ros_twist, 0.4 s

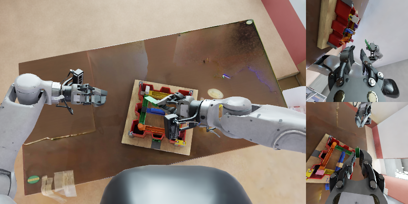R 397 -3 279, 24 86 -45, 76 12 64, 11. L 440 209 213, 9 -94 -34, 46 -26 85, 15. Camera 190 16 1005, 28 1 -96, 4 -100 0

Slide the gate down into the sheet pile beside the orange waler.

right_twist: {linear: {x: -0.056, y: 0.001, z: -0.039}, angular: {x: -0.20, y: 0.35, z: -0.23}}
right_gripper: {position: 0.000}
left_twist: {linear: {x: 0.005, y: 0.129, z: -0.059}, angular: {x: 0.36, y: -0.21, z: -0.13}}
left_gripper: {position: 0.016}
